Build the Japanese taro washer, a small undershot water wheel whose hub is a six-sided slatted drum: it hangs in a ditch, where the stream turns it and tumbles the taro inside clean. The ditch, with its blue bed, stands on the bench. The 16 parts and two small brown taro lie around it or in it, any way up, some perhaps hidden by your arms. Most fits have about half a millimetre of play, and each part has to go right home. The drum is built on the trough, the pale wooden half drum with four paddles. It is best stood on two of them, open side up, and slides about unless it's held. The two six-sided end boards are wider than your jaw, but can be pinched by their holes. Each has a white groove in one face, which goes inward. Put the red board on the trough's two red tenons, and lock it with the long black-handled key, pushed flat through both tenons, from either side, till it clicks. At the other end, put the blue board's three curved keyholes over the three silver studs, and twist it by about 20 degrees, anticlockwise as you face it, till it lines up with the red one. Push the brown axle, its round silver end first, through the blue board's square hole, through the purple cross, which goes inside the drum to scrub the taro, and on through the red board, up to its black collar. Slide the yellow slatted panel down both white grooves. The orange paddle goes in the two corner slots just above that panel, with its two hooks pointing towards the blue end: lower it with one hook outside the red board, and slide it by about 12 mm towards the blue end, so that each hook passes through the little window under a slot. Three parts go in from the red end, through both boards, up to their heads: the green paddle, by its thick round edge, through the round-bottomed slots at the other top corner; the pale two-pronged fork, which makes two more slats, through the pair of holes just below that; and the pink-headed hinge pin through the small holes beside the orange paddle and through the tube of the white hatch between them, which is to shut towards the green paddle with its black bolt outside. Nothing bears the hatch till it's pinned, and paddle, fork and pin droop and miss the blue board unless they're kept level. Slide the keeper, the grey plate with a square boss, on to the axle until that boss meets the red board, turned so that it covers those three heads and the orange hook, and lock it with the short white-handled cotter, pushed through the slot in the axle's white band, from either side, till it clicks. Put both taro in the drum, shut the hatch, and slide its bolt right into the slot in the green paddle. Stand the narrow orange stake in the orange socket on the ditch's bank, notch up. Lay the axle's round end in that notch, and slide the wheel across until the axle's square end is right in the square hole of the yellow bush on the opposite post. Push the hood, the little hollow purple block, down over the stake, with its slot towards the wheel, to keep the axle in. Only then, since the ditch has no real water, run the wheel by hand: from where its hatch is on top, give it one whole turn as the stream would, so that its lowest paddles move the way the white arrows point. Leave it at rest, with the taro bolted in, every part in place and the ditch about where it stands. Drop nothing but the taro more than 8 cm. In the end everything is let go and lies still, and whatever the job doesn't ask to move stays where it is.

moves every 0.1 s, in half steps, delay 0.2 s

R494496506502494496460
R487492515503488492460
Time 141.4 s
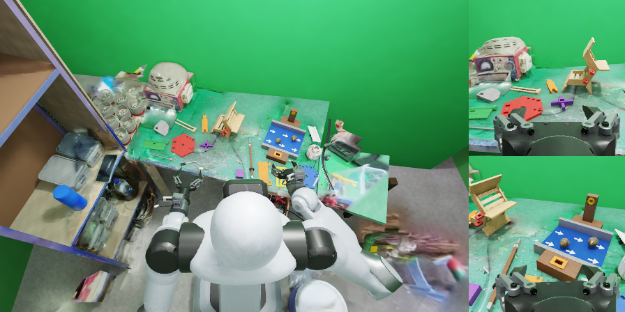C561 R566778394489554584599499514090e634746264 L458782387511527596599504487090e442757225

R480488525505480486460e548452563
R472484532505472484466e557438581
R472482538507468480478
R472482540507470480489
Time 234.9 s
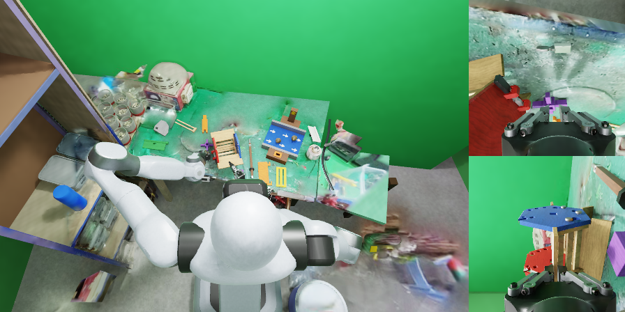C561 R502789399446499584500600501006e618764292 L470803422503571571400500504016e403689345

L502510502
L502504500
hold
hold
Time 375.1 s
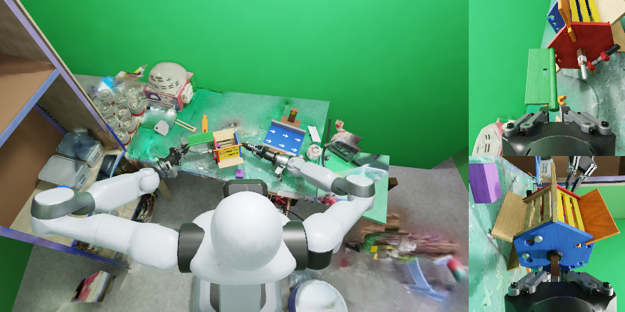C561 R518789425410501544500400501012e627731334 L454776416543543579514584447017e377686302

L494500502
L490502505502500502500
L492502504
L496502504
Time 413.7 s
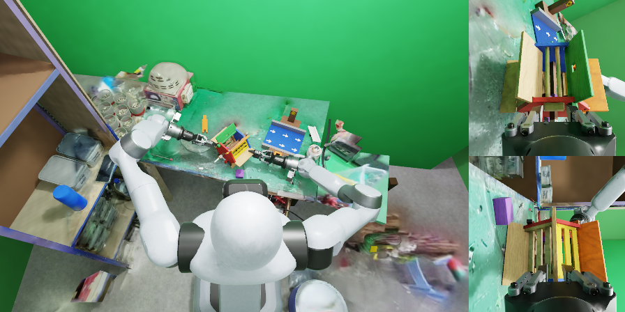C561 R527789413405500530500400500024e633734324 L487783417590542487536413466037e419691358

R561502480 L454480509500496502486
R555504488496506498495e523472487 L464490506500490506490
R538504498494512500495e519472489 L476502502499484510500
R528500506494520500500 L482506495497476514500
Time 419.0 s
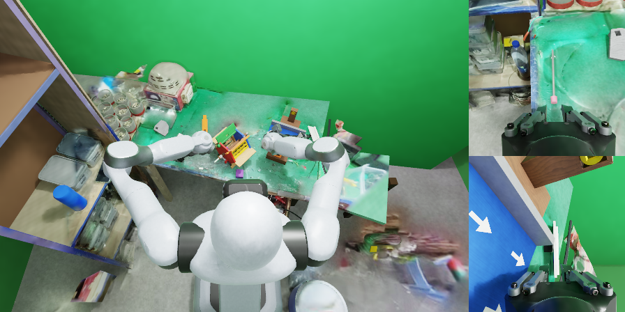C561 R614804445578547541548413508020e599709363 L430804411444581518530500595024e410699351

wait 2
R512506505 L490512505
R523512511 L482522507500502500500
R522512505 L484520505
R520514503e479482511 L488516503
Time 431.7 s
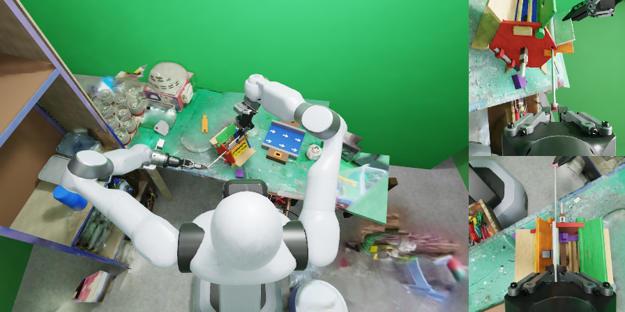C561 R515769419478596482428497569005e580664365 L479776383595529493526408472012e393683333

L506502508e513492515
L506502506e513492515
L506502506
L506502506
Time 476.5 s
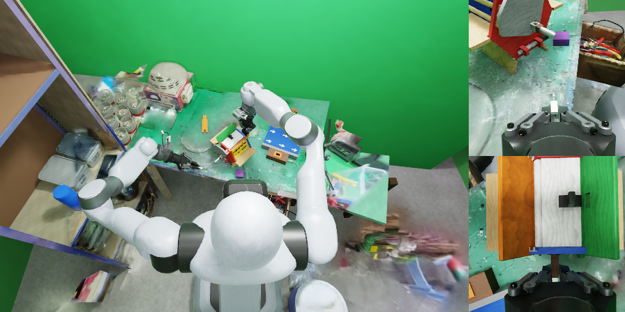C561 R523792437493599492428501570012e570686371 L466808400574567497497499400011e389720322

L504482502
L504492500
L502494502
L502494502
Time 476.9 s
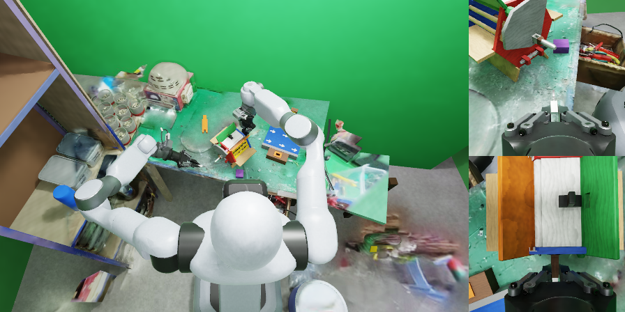C561 R523792437493599492428501570012e570686371 L466805400574567497497500400011e388718321

L500494502
L500496500
hold
hold
hold
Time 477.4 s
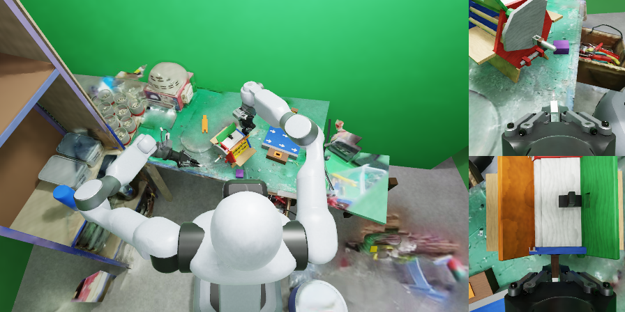C561 R523792437493599492428501570012e570686371 L466804400575566497497500400012e388717321

L504492498504504502490
L508486496508510503490
L513476491516518507490
L517470487523522509490
L521462485525526508490
L523462483525526508490
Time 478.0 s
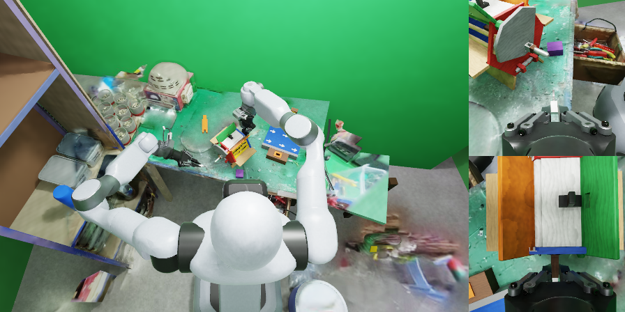C561 R523792437493599492428501570012e570686371 L468800398571570496485510402012e387715320

L523460485525526508490
L523462483525526508490
L523460485527528508490
L523460485527528508490
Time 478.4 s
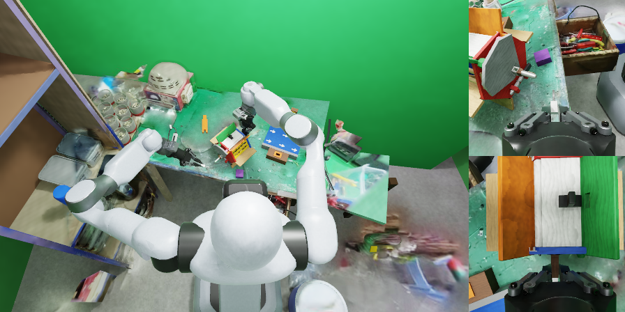C561 R523792437493599492428501570012e570686371 L472792395565575496466525409012e385711318

L523462487525526508490
L523464487525526508490
L521466489525526508490
L519468491527526508490
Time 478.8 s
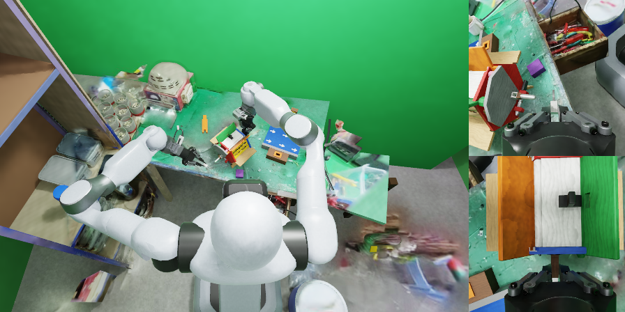C561 R523792437493599492428501570012e570686371 L476785392560580498447537424012e384708317

L518472493527526508490
L518476495525526508490e500504498
L516480499525526510490e502506500
L518484499525526510490
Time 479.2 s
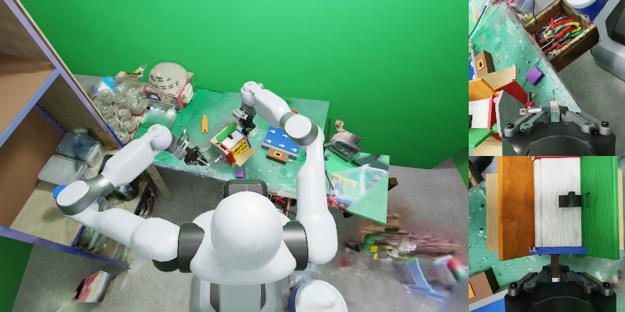C561 R523792437493599492428501570012e570686371 L479780391555584502434545440012e383707316

L518488499525526508490
L516488505526526506490
L514494507527526508490
L513496509525524508490
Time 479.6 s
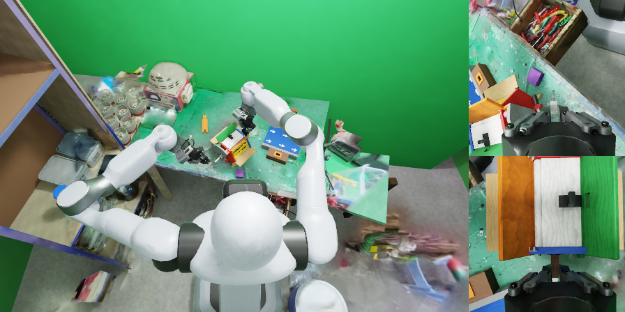C561 R523792437493599492428501570012e570686371 L481777391549587509420549466012e383707317

L515496509525526508490
L515496509527526508490
L515498509525526508490
L514500507525526508490
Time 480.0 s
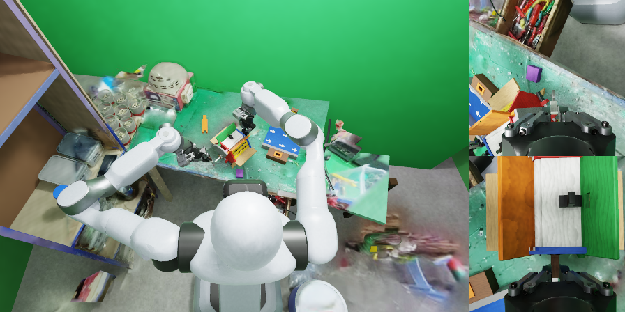C561 R523792437493599492428501570012e570686371 L483776394545588517413547487012e384707317

L515498509525524508490
L514498505525524508490
L514500507525526508490
L512500505523526509490
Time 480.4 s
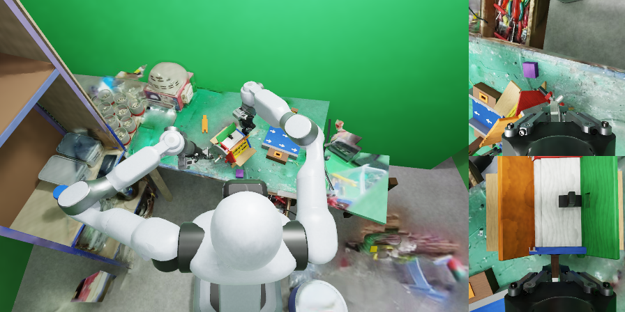C561 R523792437493599492428501570012e570686371 L485776396543587525410541512012e384708317

L510500507523524509490e498486500
L512500507525524508490e496480500
L508502507525526510490
L510500505525526510490
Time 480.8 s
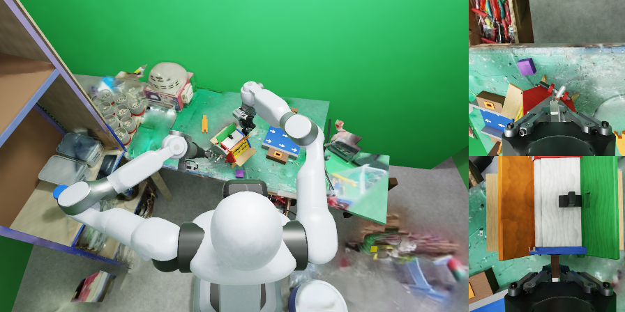C561 R523792437493599492428501570012e570686371 L487775399542584535412529538012e383708316

L510500505525524508490
L510504503523524509490e496482498
L508504505523524509490e496476502
L506502506523524511490
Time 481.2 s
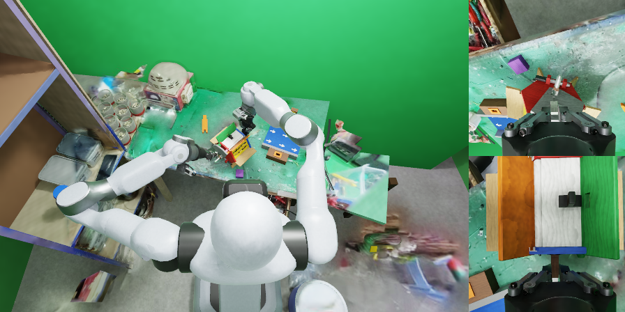C561 R523792437493599492428501570012e570686371 L489775401544579542419514558012e383706316

L506504504516518507490
L508506503510512505490
L506508506506506504490
L510510507e505484518
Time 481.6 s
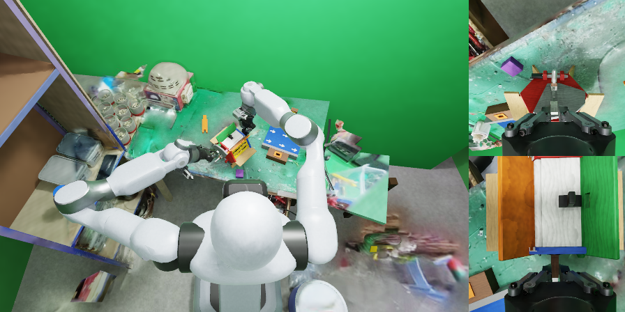C561 R523792437493599492428501570012e570686371 L490775403545576547427501569012e383703316

L510514507e507480522
L507514510
L507512510
L503508508
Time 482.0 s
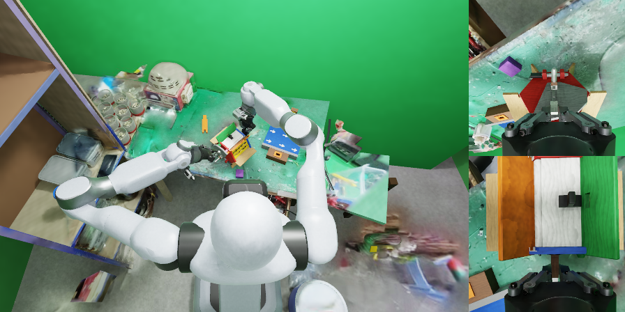C561 R523792437493599492428501570012e570686371 L492776404546575547428500570012e383702318

L500506502
L500506500e500488504
L500504500e500488504
hold
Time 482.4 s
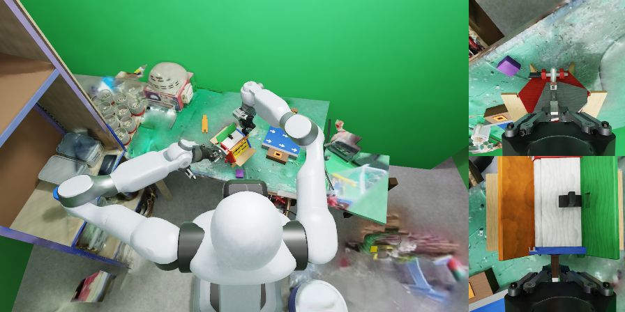C561 R523792437493599492428501570012e570686371 L493777405546575547428500570012e384701320

hold
hold
hold
hold
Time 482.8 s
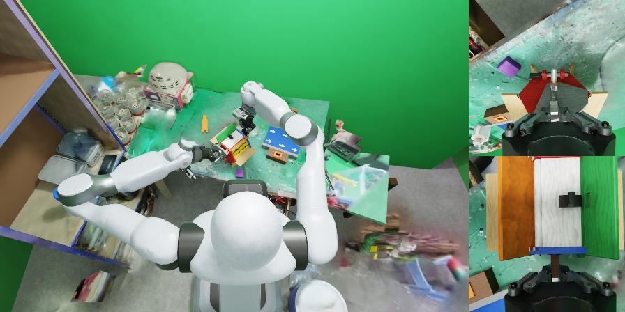C561 R523792437493599492428501570012e570686371 L493778405546576547428500570012e384701320

hold
hold
L502502504498500500490
L504506508496500502490
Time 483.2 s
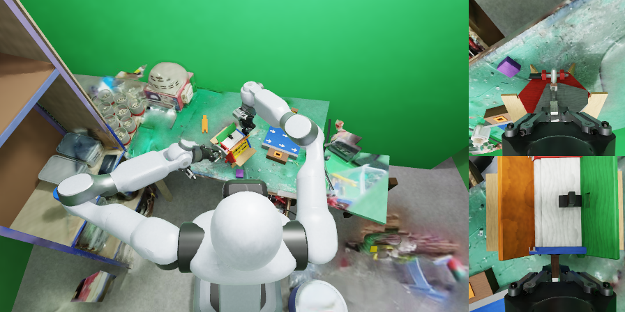C561 R523792437493599492428501570012e570686371 L493778405545576547428500570012e385700321

L504508506
L502508504
L500512502e505482510
L500514500e505480510
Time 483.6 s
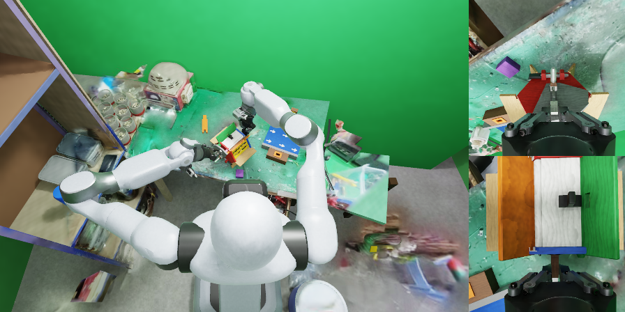C561 R523792437493599492428501570012e570686371 L493779406545577546428500570012e386700323

L498512498
L500510498
L498508498
L500504498
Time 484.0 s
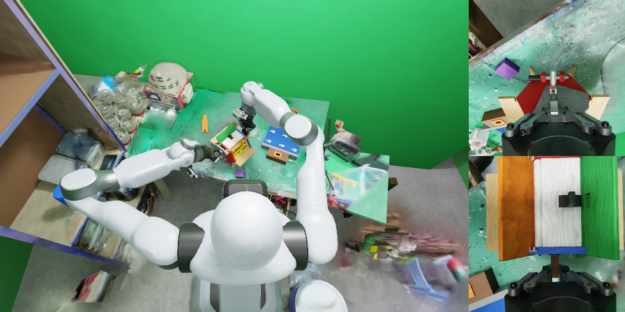C561 R523792437493599492428501570012e570686371 L494781406545577546428500570012e386698324

L500502500
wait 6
L500510500
L500516500
L500514498
L500512498500498498490
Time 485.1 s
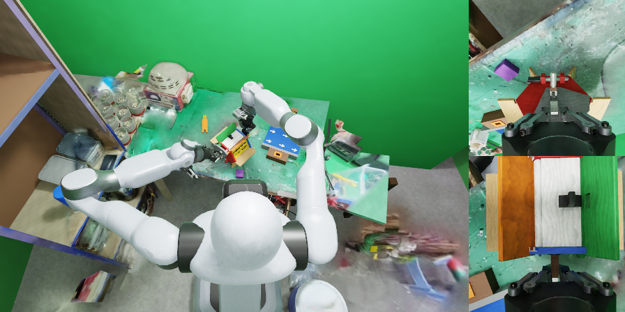C561 R523792437493599492428501570012e570686371 L494783406545577546428500570012e386699324

L500514498
L500514500e502490506
L500514500e504488508
L500514500
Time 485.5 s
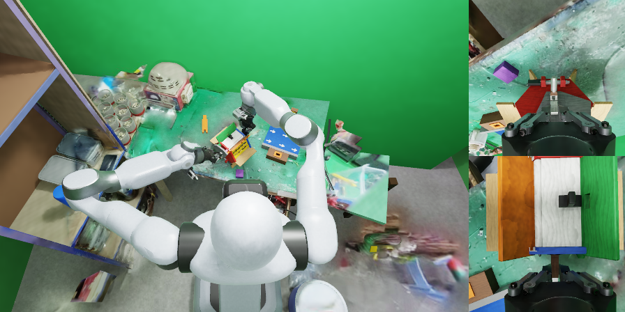C561 R523792437493599492428501570012e570686371 L494785406545576546428501569012e386699325

L500512500
L500510498
L498510496
L498510496
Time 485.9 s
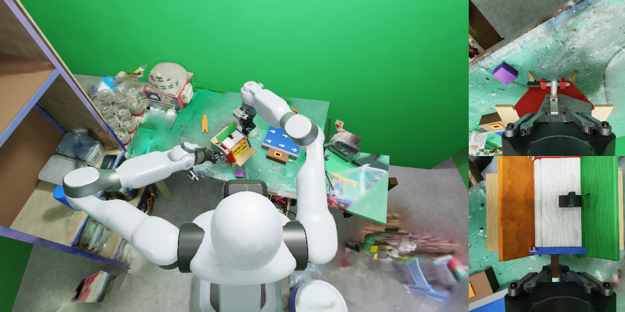C561 R523792437493599492428501570012e570686371 L494786407545576547428501569012e387698325

L498510496
L498510496
L498510496
L498510496
L498510496
L498510496
L498510496
L498510496
L498510496
L498510496
L498510496
L498510496
L498514496
L498518496
L498518496
L498518496
L498518496
L496518496
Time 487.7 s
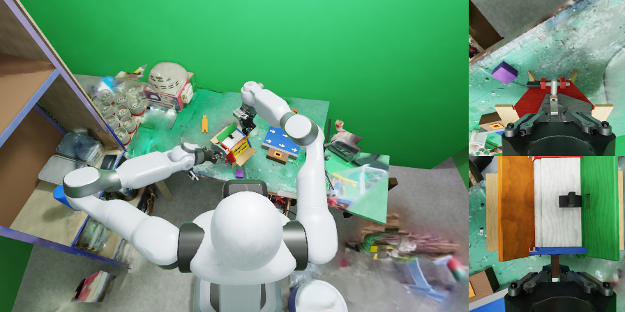C561 R523792437494600492428501570012e570686371 L494786407546575547428501569011e387699325

L496516496
L496516494
L496516494
L496516496
L496516496
L496516494
L496516494
L496516496
L496516494
L496516494
L496516496
L496522494
L496526494
L496526494
L496524494
L496524494
L496524494
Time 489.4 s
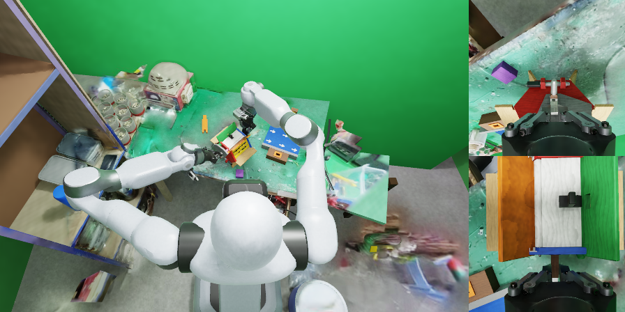C561 R523792437494600492428501570012e570686371 L494786407546575547428501569011e387699325

L496524494
L500500500500500500490
L500500500
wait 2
L500502500500500500514
L500502500500500500509
L500502498500500500507
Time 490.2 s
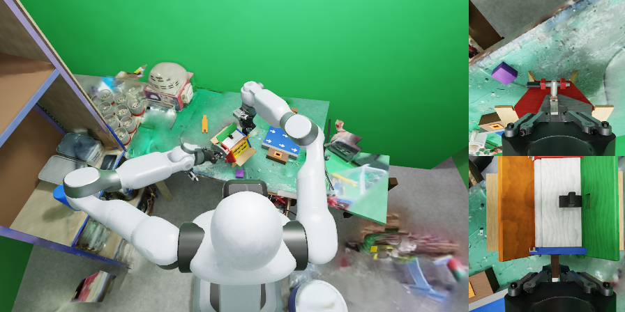C561 R523792437493599492428501570012e570686371 L494786407546575547428501569013e387699325

hold
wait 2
L494486494
L485476487
R504500504 L481462479500500500480
